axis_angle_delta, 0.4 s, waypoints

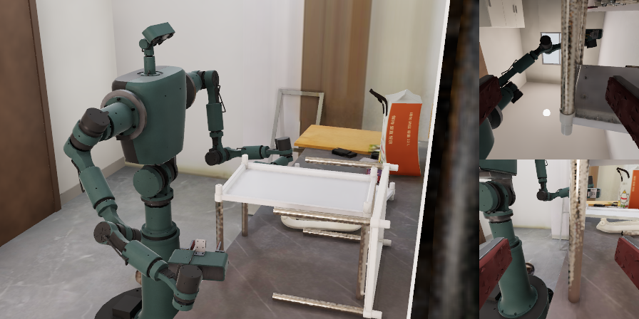R 378 -405 160, -21 98 0, 98 21 -1, 68. L 361 72 173, -18 -98 1, 98 -18 1, 68. Camera 942 -1676 929, -32 88 -34, 94 34 0

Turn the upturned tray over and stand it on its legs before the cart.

done
